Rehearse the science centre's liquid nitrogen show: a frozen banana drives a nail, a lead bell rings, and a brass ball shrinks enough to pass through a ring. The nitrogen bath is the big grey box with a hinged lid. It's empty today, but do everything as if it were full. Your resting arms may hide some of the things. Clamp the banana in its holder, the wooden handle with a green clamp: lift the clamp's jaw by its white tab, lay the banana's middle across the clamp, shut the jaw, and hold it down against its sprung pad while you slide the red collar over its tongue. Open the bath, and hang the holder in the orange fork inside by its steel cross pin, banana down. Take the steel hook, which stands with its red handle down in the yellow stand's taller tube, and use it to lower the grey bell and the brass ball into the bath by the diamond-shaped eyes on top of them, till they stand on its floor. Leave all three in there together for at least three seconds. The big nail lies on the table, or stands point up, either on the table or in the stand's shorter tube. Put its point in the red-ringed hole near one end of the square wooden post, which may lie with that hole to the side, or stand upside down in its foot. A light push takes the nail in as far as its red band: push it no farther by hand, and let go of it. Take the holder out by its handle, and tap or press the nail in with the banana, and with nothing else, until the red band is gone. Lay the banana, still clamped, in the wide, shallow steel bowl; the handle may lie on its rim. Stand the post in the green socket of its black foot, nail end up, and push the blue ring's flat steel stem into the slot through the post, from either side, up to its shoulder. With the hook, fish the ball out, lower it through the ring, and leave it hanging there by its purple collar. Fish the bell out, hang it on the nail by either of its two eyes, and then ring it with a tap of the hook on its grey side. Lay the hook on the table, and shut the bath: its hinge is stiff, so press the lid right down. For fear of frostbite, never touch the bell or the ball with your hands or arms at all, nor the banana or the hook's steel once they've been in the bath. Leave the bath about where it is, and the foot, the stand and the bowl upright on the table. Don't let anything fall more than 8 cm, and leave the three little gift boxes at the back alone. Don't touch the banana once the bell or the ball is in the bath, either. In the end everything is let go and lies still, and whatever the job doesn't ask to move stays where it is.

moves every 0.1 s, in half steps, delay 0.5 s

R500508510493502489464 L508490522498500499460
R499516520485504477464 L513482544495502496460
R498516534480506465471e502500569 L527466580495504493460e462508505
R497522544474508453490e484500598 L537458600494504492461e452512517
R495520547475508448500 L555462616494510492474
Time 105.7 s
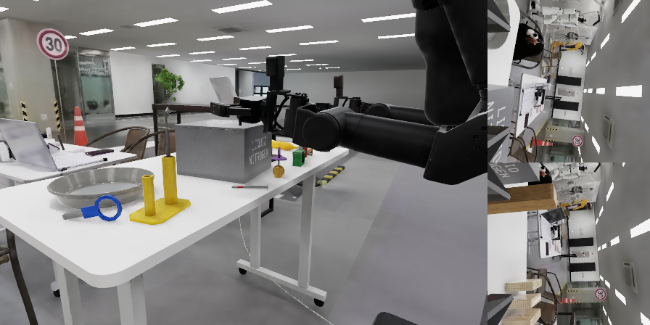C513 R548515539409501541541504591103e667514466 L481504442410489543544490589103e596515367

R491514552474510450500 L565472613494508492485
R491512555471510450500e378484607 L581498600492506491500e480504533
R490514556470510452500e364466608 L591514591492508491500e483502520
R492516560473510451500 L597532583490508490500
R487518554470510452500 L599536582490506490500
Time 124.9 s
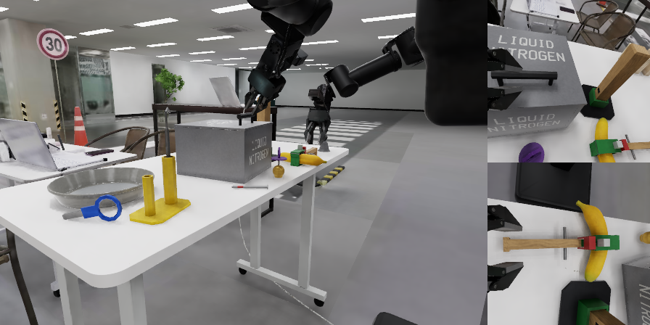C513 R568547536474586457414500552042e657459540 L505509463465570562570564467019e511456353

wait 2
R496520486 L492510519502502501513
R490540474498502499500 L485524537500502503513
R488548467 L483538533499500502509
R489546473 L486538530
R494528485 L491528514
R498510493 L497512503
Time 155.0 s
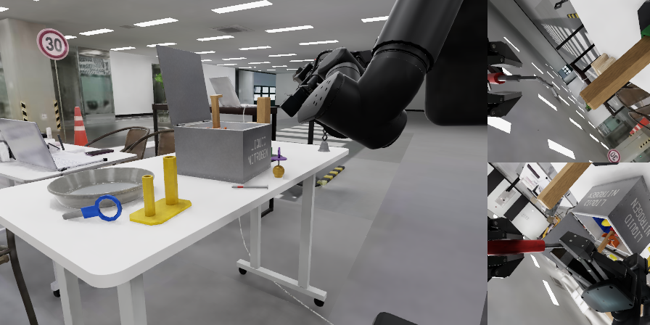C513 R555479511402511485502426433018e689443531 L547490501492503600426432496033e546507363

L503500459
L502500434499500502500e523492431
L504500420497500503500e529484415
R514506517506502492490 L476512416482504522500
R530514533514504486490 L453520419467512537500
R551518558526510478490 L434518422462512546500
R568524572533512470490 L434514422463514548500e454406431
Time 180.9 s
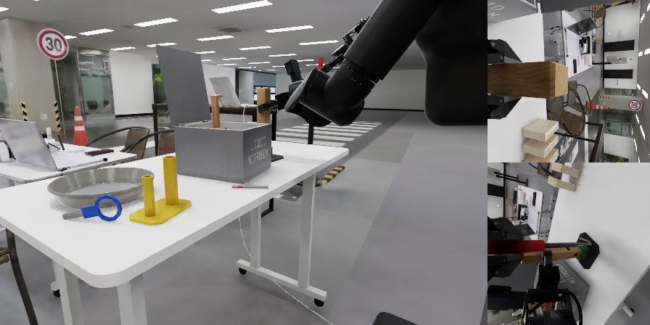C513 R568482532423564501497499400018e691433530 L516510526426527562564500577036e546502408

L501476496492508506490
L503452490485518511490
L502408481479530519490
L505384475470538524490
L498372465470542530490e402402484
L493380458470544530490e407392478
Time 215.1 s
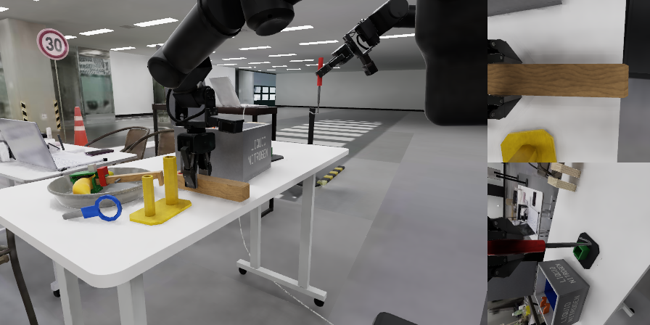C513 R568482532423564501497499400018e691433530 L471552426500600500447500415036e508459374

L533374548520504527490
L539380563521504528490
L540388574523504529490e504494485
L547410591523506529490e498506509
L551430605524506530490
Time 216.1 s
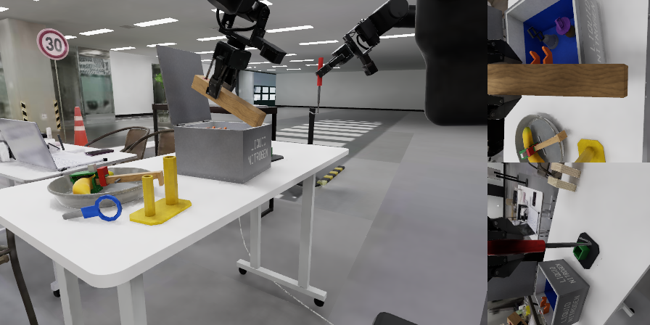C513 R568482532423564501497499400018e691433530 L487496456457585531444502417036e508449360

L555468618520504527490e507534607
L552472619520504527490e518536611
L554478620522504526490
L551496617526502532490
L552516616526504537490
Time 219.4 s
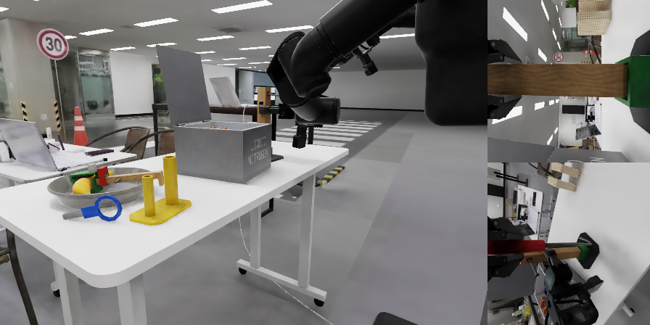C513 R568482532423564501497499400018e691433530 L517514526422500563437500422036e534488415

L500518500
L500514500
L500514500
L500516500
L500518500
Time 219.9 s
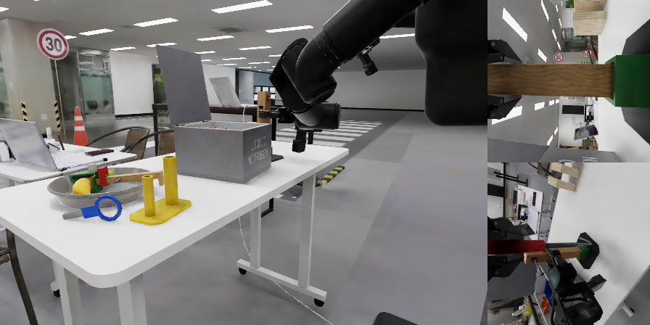C513 R568482532423564501497499400018e691433530 L517518526422500563437500422036e536490415

L500518500
L500516500
L500510500e511512496
L500506500e508510496
L498506499
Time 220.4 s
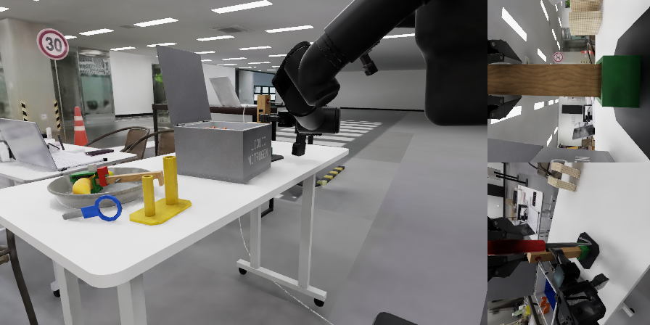C513 R568482532423564501497499400018e691433530 L517521526422500563437500422036e538492415

L500506500
L500506500
L500506500
L500500500
hold
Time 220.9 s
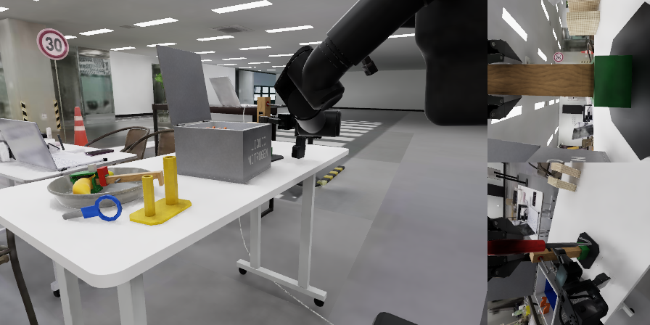C513 R568482532423564501497499400018e691433530 L517522526422499563437500422036e539493415

hold
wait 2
L500500500502500501529
L500500500502500501529
L500502500500500500523
L500504500500500500507
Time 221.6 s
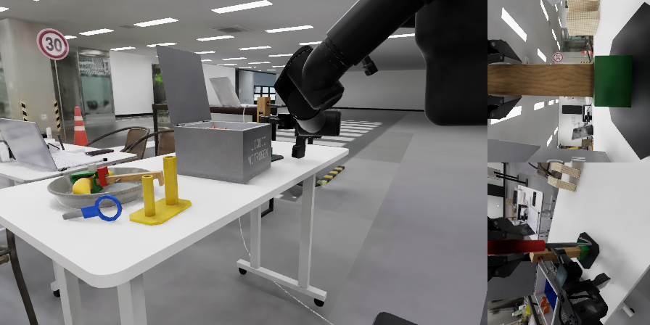C513 R568482532423564501497499400018e691433530 L517522526422500563437500422036e539493414

hold
hold
hold
hold
L516500487
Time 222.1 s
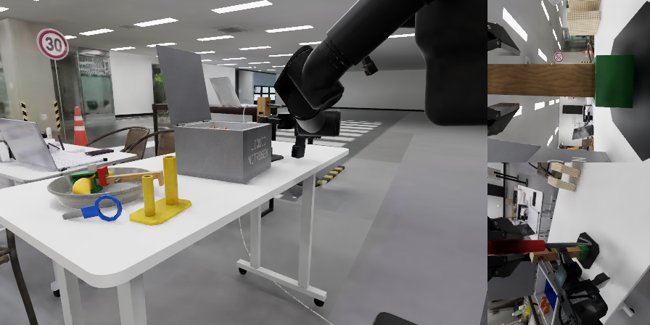C513 R568482532423564501497499400018e691433530 L517522527422499563437500422064e539493414

L533500473
L552502460
L561502452
L560494428495498491500
L552486406493494484500
L514470392489492475500e460506413
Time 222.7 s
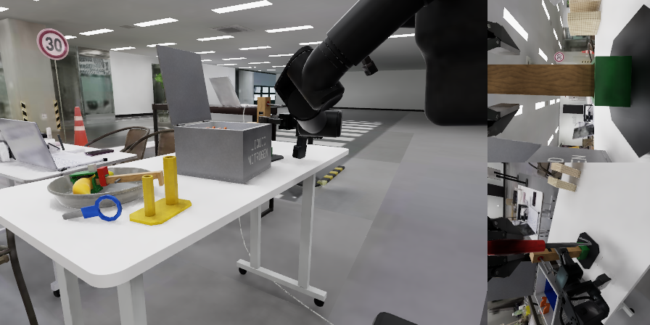C513 R568482532423564501497499400018e691433530 L521521523422499563437500422064e538494411

L481462385486488467500e456498396
L442462382490486468500
L429470392492490475500
L410482395491490482500
L408482401493492484500e473462385
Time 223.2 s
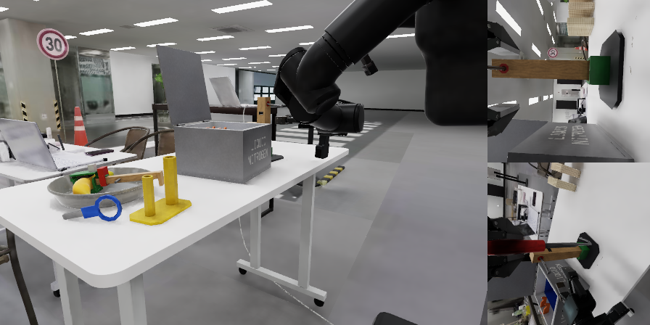C513 R568482532423564501497499400018e691433530 L532520504421511560440501420064e532494399

L404488403494492485500e483458382
L403492401494490485500
L403496401493490486500
L401494403495492488500
L404496400495492488500
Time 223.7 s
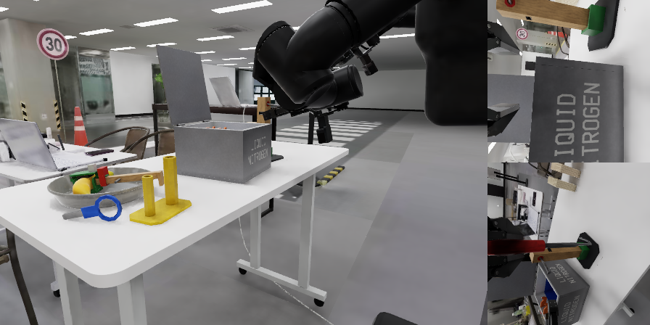C513 R568482532423564501497499400018e691433530 L511514474421536549449506414064e521485369

L404498397493492489500
L406502397492492488500
L406506394492490488500
L407508392493490486500
L410512392493492486500
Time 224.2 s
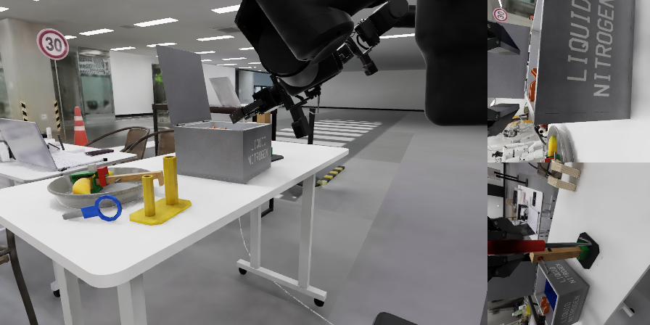C513 R568482532423564501497499400018e691433530 L490516451424549542455507411064e520471346

L410516389492490488500
L413522389490490487500
L415528393490490484500
L413532392491488482500
L418540396490488481500
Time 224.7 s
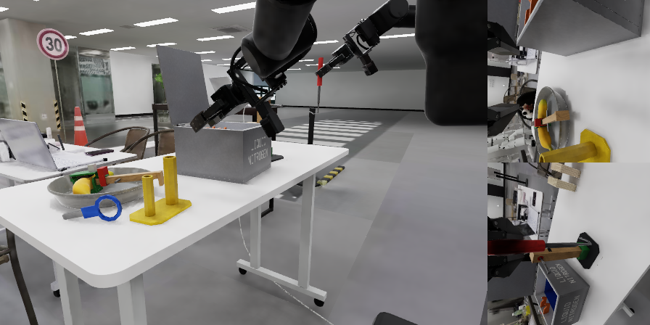C513 R568482532423564501497499400018e691433530 L468519425430562535461508408064e525455330

L418546396488488480500
L423554405488486477500
L426560408489484475500
L442552432491488480500
L454538446491490485500e475544549
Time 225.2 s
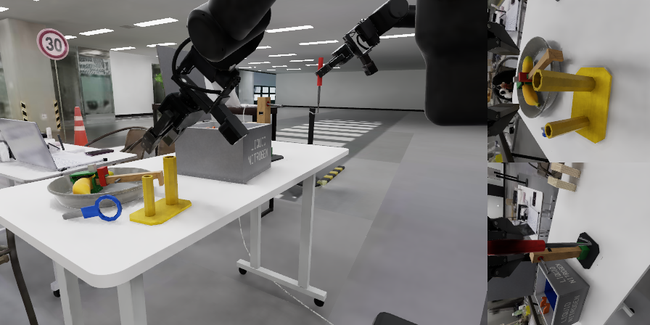C513 R568482532423564501497499400018e691433530 L446531396440577522470504405064e526451328

L475516477498496493500e487530528
L492504494
hold
hold
hold
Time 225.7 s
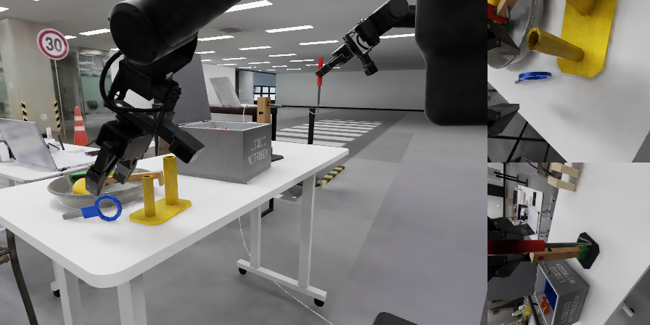C513 R568482532423564501497499400018e691433530 L433543378453588510478499402064e521456334

L497512500
L499524502
L501534496
L500536490500498500500
L500524482
L500512482
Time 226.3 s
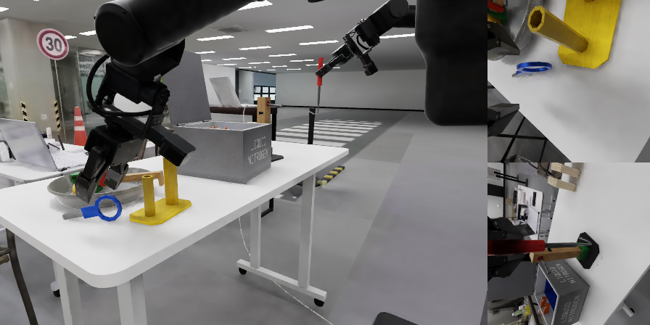C513 R568482532423564501497499400018e691433530 L432545377453588511479501402064e520460338

L498504477
L498504477
L497502485
L498502493
hold
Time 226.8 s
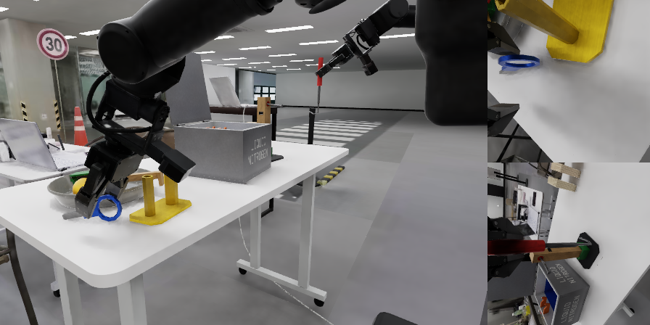C513 R568482532423564501497499400018e691433530 L432550375454588511480501402064e520462338

hold
hold
L500504503500504500500
L499510507500508500500
L499510507500508500500
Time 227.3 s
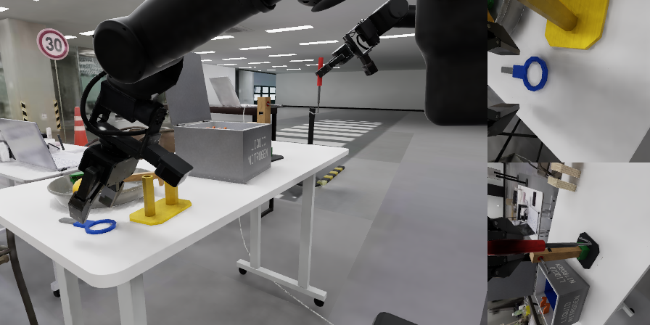C513 R568482532423564501497499400018e691433530 L431551372453588510480501402064e520461338

L499510507500506500500
L498510506498506499500
L499512507498506499500
L499512507500506500500
L498514506500506500500
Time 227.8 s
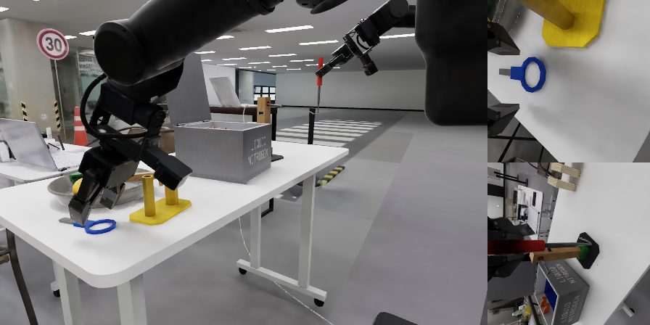C513 R568482532423564501497499400018e691433530 L431552373454588512476501403064e520462339

L499512504
L499510504
L499512502
L500516500
L501518498
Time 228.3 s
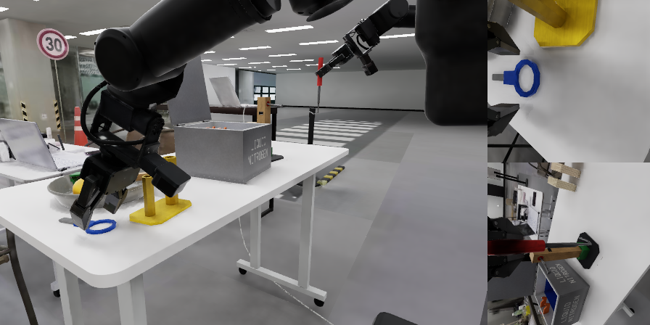C513 R568482532423564501497499400018e691433530 L431556375455588514471500404064e519464341

L501516498
L503510500
L500500500500500500500
hold
L500498500
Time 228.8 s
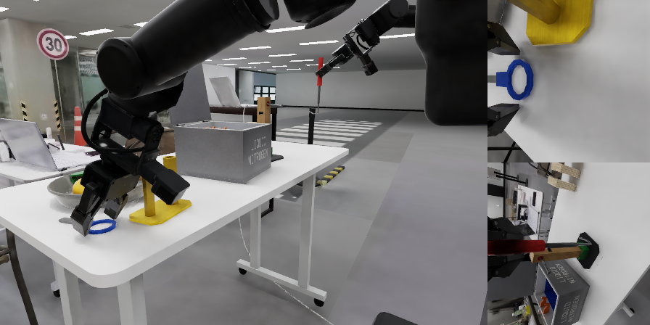C513 R568482532423564501497499400018e691433530 L430559375454588515471501404065e518465342

L502500501
L503496500498502499473
L506492499498502499473
L506494502498502499481
L502498501498502499487
L498498499500500500487
L499498502500500500487
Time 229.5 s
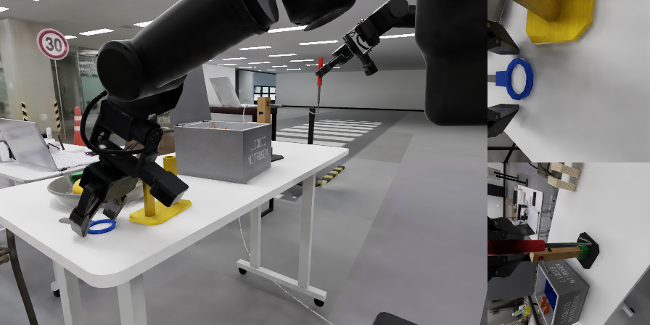C513 R568482532423564501497499400018e691433530 L430558375454588514470500405055e518465343

hold
hold
L500472500
L500446500
L506410524502512501490
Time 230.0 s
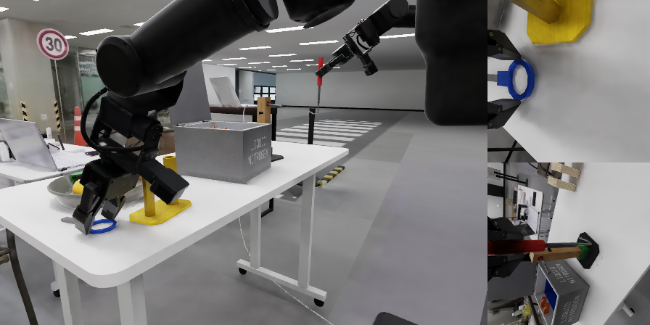C513 R568482532423564501497499400018e691433530 L431558375455588514469500405052e519463341

L520392548502522501490
L528384567503532503490
L531386575503536503490
L535392581502538501490
L536394585502540501490
L543406593503544503490
L550418603503546503490
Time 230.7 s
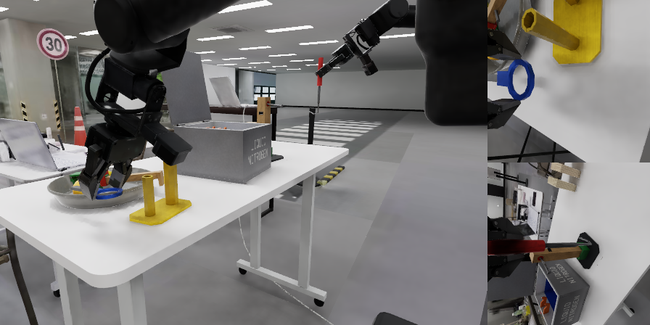C513 R568482532423564501497499400018e691433530 L437535384459589521453500412052e519455337

L558440612502548501490
L558454618502548501490
L562476619502548501490
L565490619500548503490
L567498617499548502490
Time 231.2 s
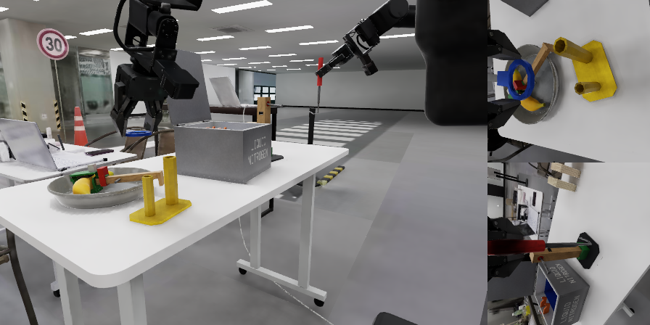C513 R568482532423564501497499400018e691433530 L448513406470589535424500436052e517450339

L565498619500546500490
L561496621500544500490
L561496621500544500490
L558498621500544500490
L555500618500542500490
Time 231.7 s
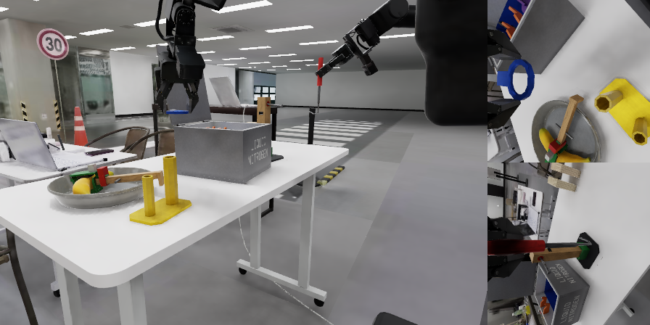C513 R568482532423564501497499400018e691433530 L464509436487588545404499473052e511451352

L557502620500544500490
L555506618499546502490
L555514616499550502490
L556520614497554500490
L549528600497550500490
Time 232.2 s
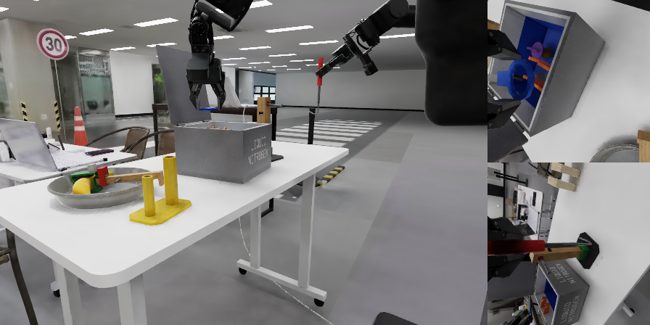C513 R568482532423564501497499400018e691433530 L478509464504588547400500509052e507451370

L545530589499546502490
L536522563500528500490
L532512550498512499490
L516506524
L506502508
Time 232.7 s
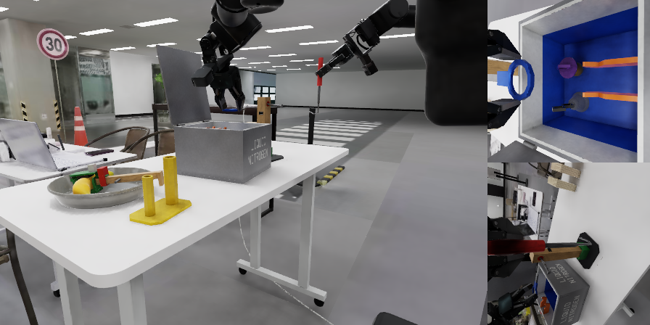C513 R568482532423564501497499400018e691433530 L494513496526588539417499556052e508449396

L497502497
hold
hold
hold
L503502503
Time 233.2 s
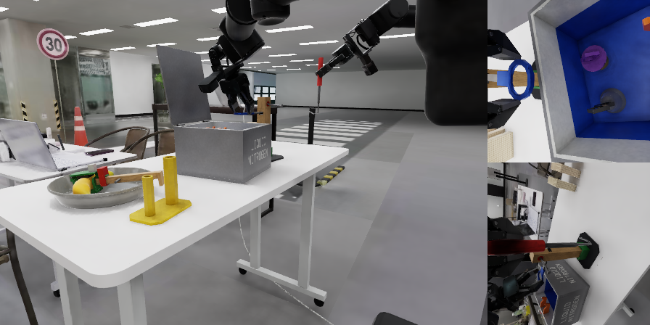C513 R568482532423564501497499400018e691433530 L500515504530589536423500564052e512450408

L508502509503498500490
L511502512
L514502511
L514502514501498498490
L511500512
L510498510
L508498512
L511498515
L511498515
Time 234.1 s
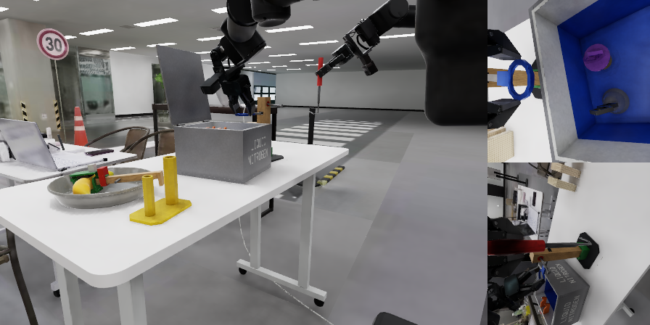C513 R568482532423564501497499400018e691433530 L502516506529588537422500562052e513451409

L513500513
L513500513
L510500513
L511498515
L513498513
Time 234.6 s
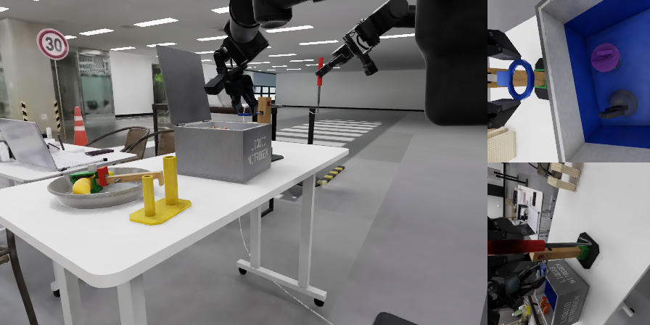C513 R568482532423564501497499400018e691433530 L503516509529588537422500562052e514451411

L511498512
L510498513
L511498515
L511498515
L510498513
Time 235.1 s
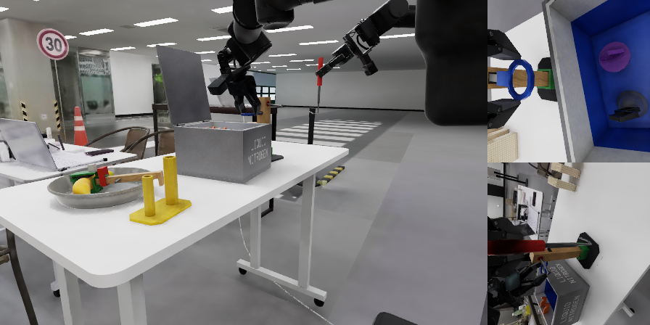C513 R568482532423564501497499400018e691433530 L506516512529588537422500562052e515451414

L510498513
L510498510
L508498506
L503500503
hold
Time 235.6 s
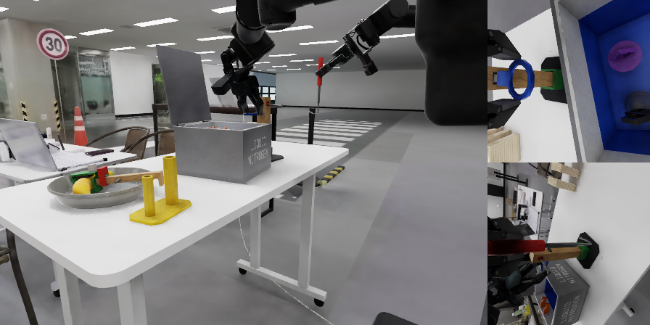C513 R568482532423564501497499400018e691433530 L508516514529588537422500562052e517451416

hold
hold
hold
hold
hold
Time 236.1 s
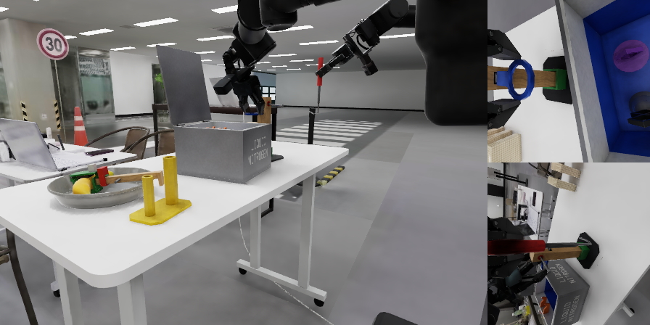C513 R568482532423564501497499400018e691433530 L509516515529588538422500562052e517451418

hold
hold
hold
L502500501500500500515
L502500501500500500515
L500500500500500500512
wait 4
L494482492
L489466485
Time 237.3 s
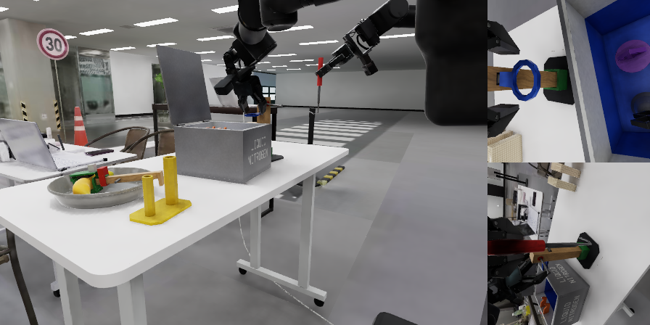C513 R568482532423564501497499400018e691433530 L510516516529588538422500562065e517451417

L481446476502498501500
L477436468
R486480486 L467442436507486498500
R472460474 L460454407511476496500
R442436454 L455462388511472496500
R423426439 L461464387511470496500
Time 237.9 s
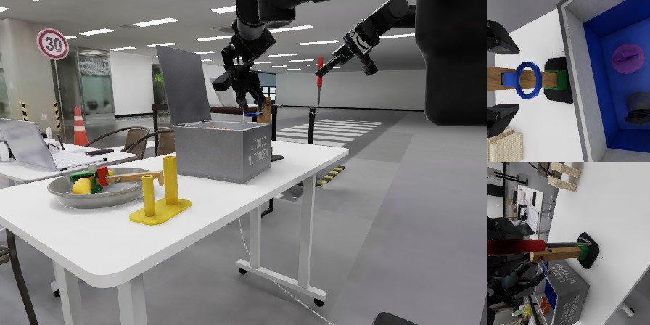C513 R568482532423564501497499400018e688435531 L507509512529588538421500561065e513448409

R406438419501496506490 L461466384511470496500
R398458416501496506490 L461466384511470496500
R397482407 L458466385511470496500
R397492407 L458466385511470496500
R399498406e352524484 L458468387511468496500
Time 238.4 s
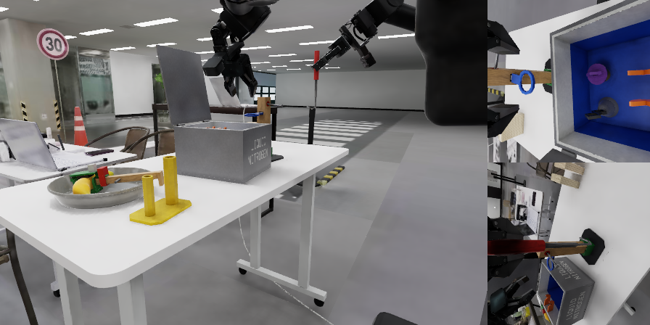C513 R557472521424565502496499400018e671444537 L496498487521583551409498541065e507445383

R400498407e358518471 L458468390511470496500
R402506406498496499490 L467474411508476496500
R401512410 L474480431507482498500
R410540418 L488490467504492498500
R419566425 L495498491
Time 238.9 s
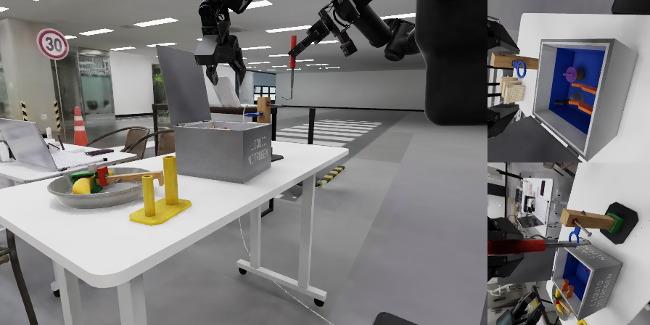C513 R531468500423564502497499400018e635455539 L486490458508577564401499514065e510445354

R450602448500496497490
R476624467
R495622488
R503610490e522564482
R504584495e521550487
